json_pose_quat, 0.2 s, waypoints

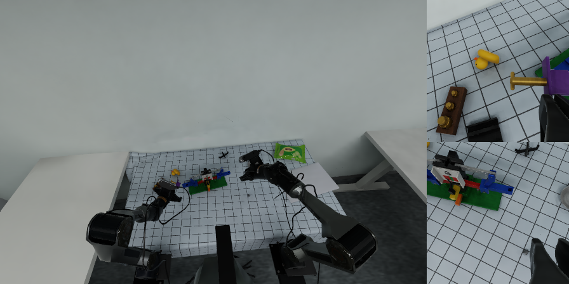R 300 -155 291, 52 23 -83, 41 -91 1, 15. L 319 223 141, 77 -23 -59, -39 -91 -16, 3. Camera -113 7 984, 66 -1 -75, -5 -100 -3
{"right": {"position": [0.300, -0.155, 0.291], "rotation": [0.058, -0.934, -0.202, -0.289], "gripper": 0.015}, "left": {"position": [0.319, 0.223, 0.141], "rotation": [0.020, 0.866, -0.215, 0.451], "gripper": 0.003}}

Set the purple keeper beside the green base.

{"right": {"rotation": [0.061, -0.933, -0.209, -0.286]}, "left": {"position": [0.286, 0.203, 0.096], "rotation": [0.076, 0.882, -0.226, 0.405], "gripper": 0.000}}
